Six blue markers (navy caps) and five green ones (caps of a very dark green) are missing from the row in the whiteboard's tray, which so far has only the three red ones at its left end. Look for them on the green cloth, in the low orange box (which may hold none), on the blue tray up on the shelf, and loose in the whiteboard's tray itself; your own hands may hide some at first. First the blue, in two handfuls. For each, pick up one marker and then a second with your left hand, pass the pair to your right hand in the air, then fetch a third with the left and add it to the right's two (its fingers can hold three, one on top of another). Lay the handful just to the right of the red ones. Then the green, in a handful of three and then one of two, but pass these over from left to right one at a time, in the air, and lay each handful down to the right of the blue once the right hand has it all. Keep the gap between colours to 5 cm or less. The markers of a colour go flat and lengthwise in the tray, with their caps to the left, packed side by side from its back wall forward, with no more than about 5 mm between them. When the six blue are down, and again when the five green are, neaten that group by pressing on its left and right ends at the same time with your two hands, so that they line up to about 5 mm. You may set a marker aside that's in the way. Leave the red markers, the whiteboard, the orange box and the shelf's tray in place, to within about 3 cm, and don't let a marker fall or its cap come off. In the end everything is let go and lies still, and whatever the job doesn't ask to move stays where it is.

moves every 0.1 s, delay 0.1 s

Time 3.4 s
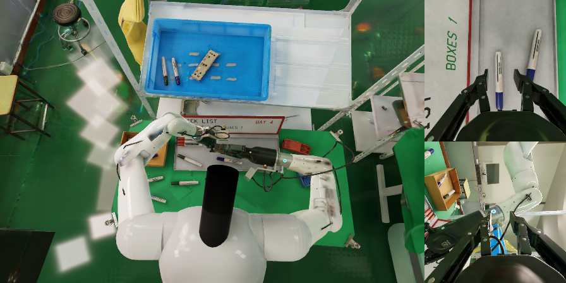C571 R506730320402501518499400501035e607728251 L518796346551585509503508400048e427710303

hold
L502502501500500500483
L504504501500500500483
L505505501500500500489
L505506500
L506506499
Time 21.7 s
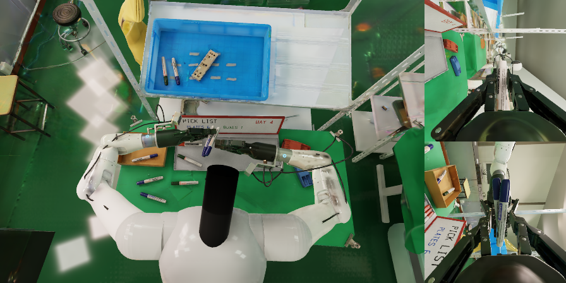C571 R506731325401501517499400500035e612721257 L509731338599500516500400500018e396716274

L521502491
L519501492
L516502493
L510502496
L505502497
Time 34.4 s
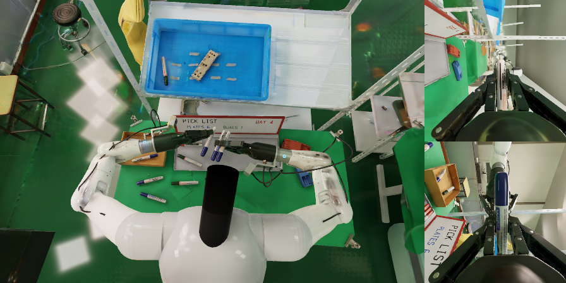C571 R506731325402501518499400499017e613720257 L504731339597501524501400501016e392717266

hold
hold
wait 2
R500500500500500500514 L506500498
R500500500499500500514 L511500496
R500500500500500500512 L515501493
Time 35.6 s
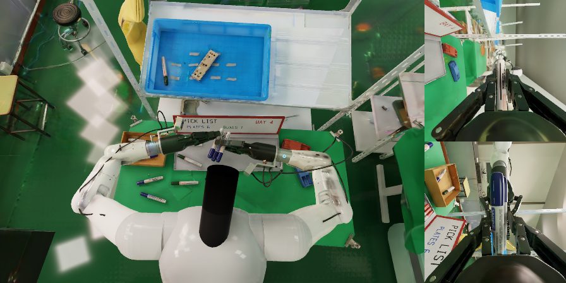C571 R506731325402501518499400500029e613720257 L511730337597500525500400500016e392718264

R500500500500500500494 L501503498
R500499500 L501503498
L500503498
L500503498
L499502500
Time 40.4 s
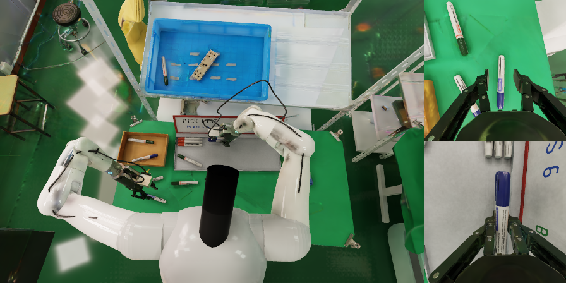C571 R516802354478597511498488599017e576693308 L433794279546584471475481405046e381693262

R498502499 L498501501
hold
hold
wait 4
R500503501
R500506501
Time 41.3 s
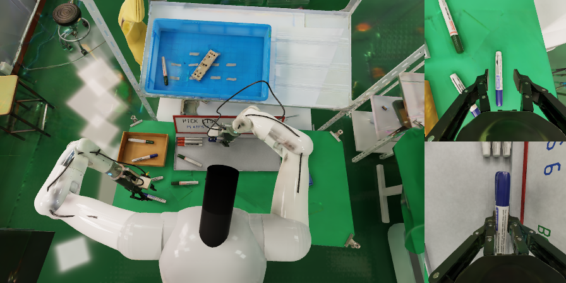C571 R516804354479597511500488599017e575694308 L432795278545585471473482405046e380691262

R500506500
R499506500
R499507501
R500506501
R499506500
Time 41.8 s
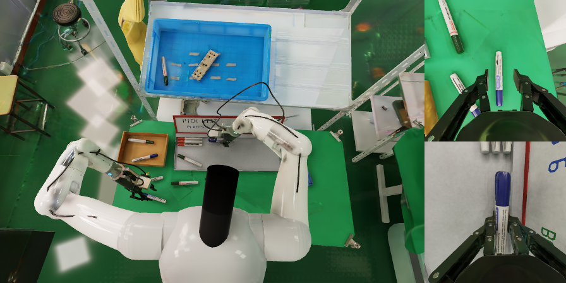C571 R516807355479597511500488599017e575695308 L432795278545585471473482405046e380691262

R499506500
R499507499
R500500500
R500500500
hold
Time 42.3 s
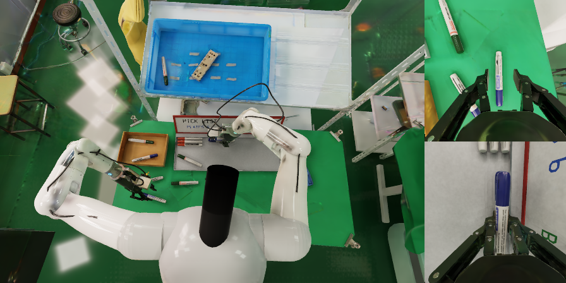C571 R516808356479597512500488599017e574696308 L432795278545585471473482405046e380691262

hold
hold
R500499499
hold
hold
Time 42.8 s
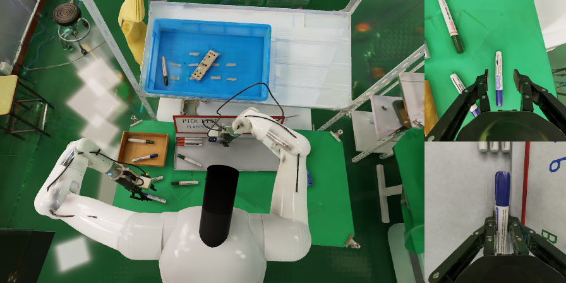C571 R516808355479597512500488599017e574696308 L432795278545585471473482405046e380691262

hold
hold
R500500499500500500514
R500500500500500500507
R500500500501500500505
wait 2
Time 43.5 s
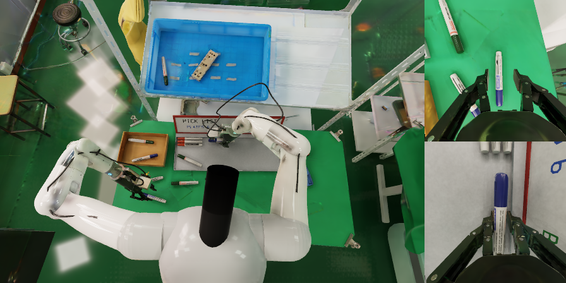C571 R515808355479597512500488599024e574696308 L432795278545585471473482405046e380691262

R502500501
R501498500
R501495500
R500491499
R499489498
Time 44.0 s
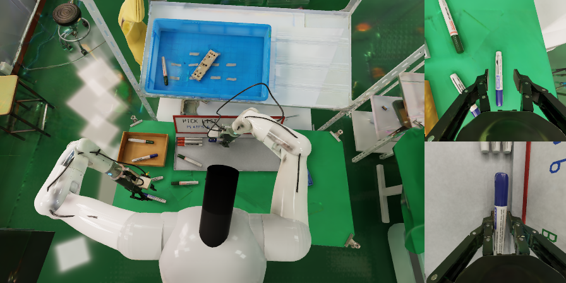C571 R516807355479597512500488599024e575696308 L432795278545585471473482405046e380691262

R499492495499500500500
R498495493
R498497490498500501500
R499498488498500501500
R500498488498500500500
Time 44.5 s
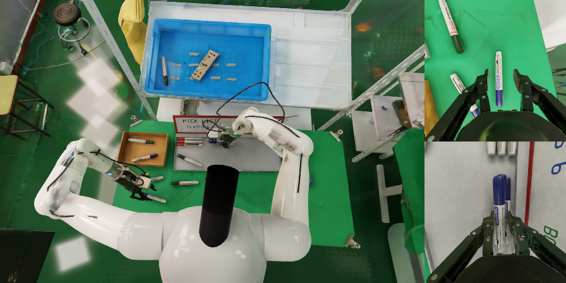C571 R516804352479597510500490599024e576694308 L432795278545585471473482405046e380691262

R499499488497500500500
R498499487
R498498488498500500500
R499498486497500500500
R500499485497500500500
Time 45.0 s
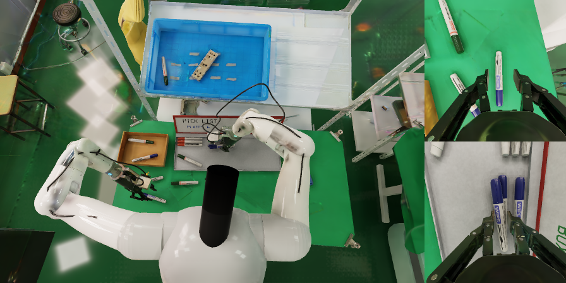C571 R516804345479598506500494600024e577694308 L432795278545585471473482405046e380691262

R498498483497500501500
R498498480496500501500
R499498483497500500500
R499499487498500500500
R499499494
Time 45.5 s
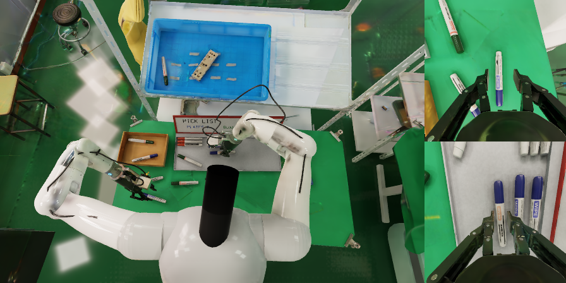C571 R516803338479598501500499600024e578694307 L432795278545585471473482405046e380691262

R500499497
hold
hold
hold
hold
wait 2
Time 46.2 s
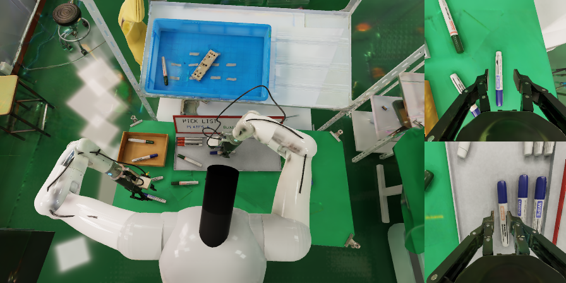C571 R516803336479598500500500600024e578694307 L432795278545585471473482405046e380691262

hold
R500500500500500500477
R500500499500500500477
R500501492498500500487
R500502486497500500500
R500507488
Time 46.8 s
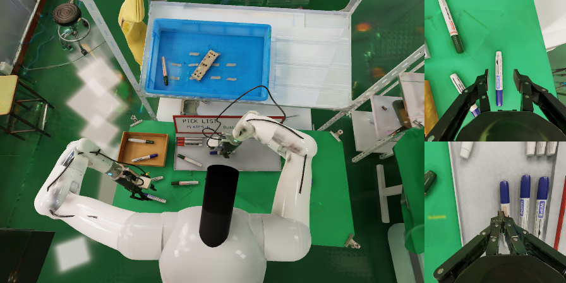C571 R515803335479598499500501600000e578694307 L432795278545585471473482405046e380691262

R500512493498500500500
R500512502
R500509508501500500500
R498505511503500500500
R500503514503500500500
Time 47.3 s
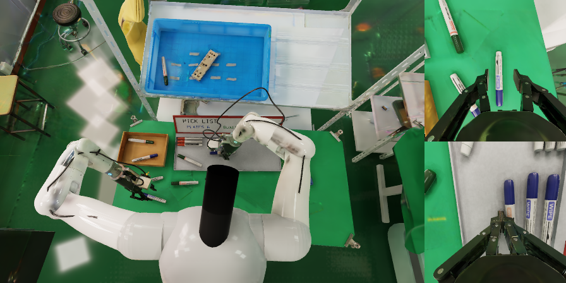C571 R516807334479598498501503600000e578697306 L432795278545585471473482405046e380691262

R500501515503499500500
R499501516503499500500
R498500516503500500500
R498500516
R498500513
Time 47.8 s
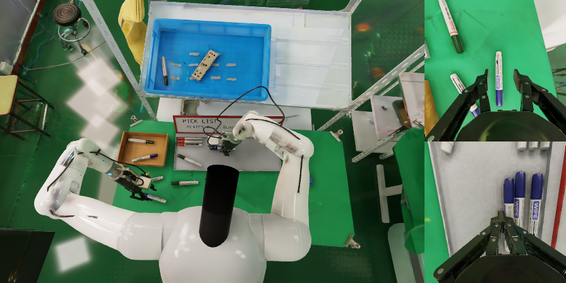C571 R516808342479598502501498600000e577697307 L432795278545585471473482405046e380691262

R498499510502500500500
R497499505
R498499504
R500500502
R500500500
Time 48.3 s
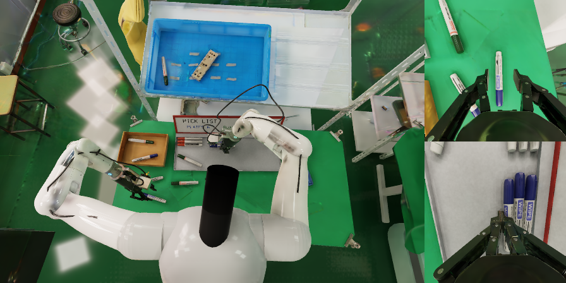C571 R516808344479598503501497600000e575697307 L432795278545585471473482405046e380691262

R499500499
R500500499e501495501
R501494497e504491501
R501488494
R501484495
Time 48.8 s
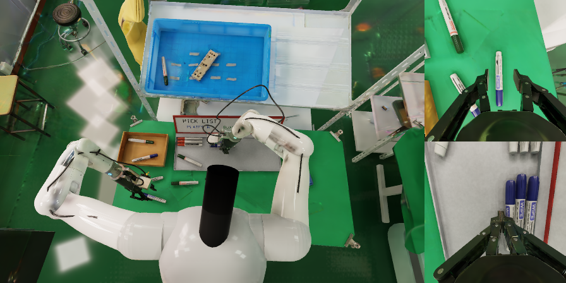C571 R515806343479598504501496600000e576695308 L432795278545585471473482405046e380691262

R502484496
R500489499
R500496500
hold
hold
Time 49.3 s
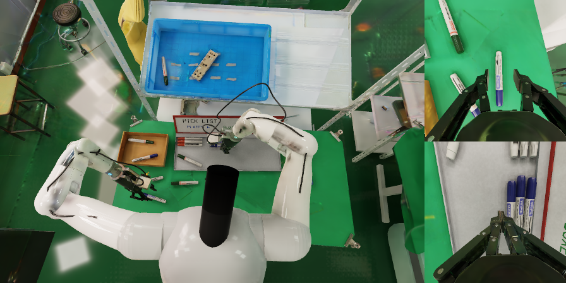C571 R516801342479598504500496600000e578692308 L432795278545585471473482405046e380691262

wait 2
L503504498500500500486
L507508497500500500486
L512515493499500500489
L515519491
L515521490
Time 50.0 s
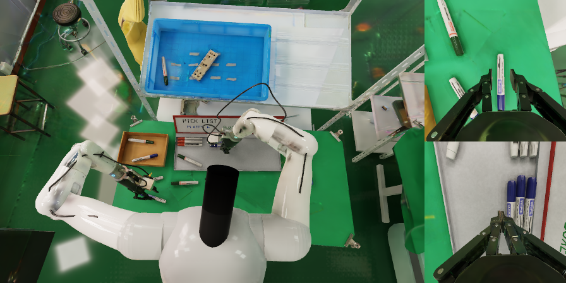C571 R516801342479598504500496600000e578692308 L435799278545585472473483405033e380692262

L513521491
L508520493e502503503
L503519494e502503504
L501513498
L501508499
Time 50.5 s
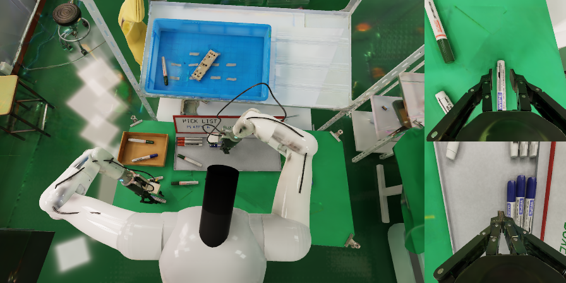C571 R516801342479598504500496600000e578692308 L439809275545585472473483405032e381695263

L500503498500500500468
L500501498500500500468
L500500498499500500480
L500500498499500500484
L500500498500500500484
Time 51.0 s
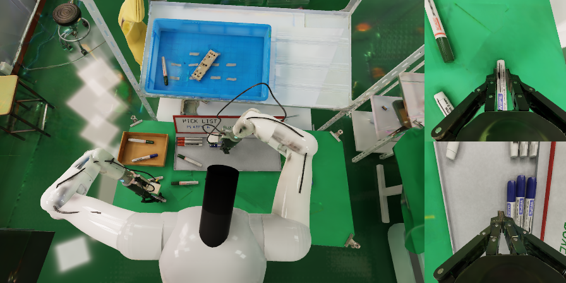C571 R516801342479598504500496600000e578692308 L439810275545585472473482405017e381695263

L501500498500500500485
hold
hold
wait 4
R499495500500496503500 L499495501
R498490501501493507500 L498490502
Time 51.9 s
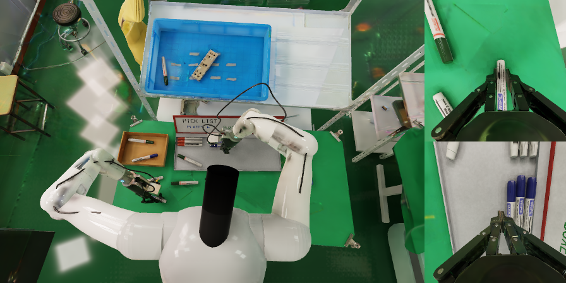C571 R516801341478598503499496600000e580692307 L440810274545585471473482405017e381694262

R497479503505489514533 L488484507502495501490
R496471501508484518533 L478479512503490501490
R498463500511482522527 L460479516504483503490
R496457498514481525509 L450481520505478505490
R498455495517483525500 L443484520505476506490
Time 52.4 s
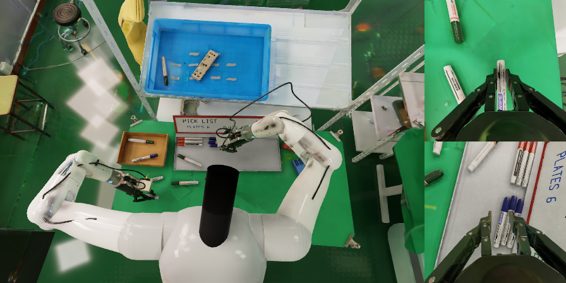C571 R513787341449586506472477593033e599694296 L428802278546587482490485402017e377688253

R496454494519484524500 L444486522504476506490
R496453490522485523500 L454490518503481505490
R495451489524487522500 L467492514503487503490
R496451486525489521500 L483495509502493502490
R495450485526490521500 L492497506501497501490
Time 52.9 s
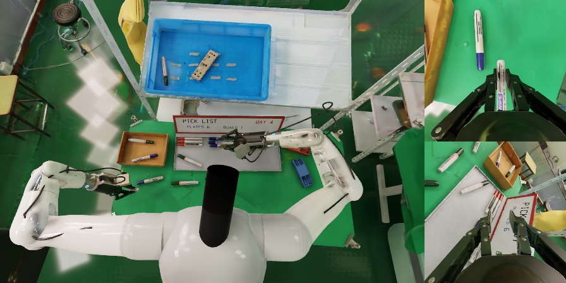C571 R510762336417553513465430562034e615704273 L406797286541591500523490403017e375681242

R494451482527493521500 L498498504
R493451482528494521500 L499498503
R494456482525496518500 L501499503
R492458484523497517500 L501499503
R494470487517498513500 L500499503
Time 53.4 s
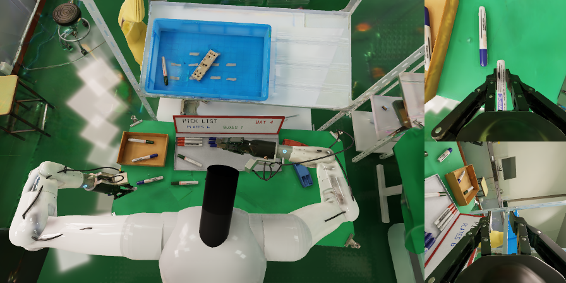C571 R508738327403513519489401513034e615715259 L405797287541591501525490404017e375681241

R496480492510499509500 L500499502
R498491496504500504500
R498497499
hold
hold
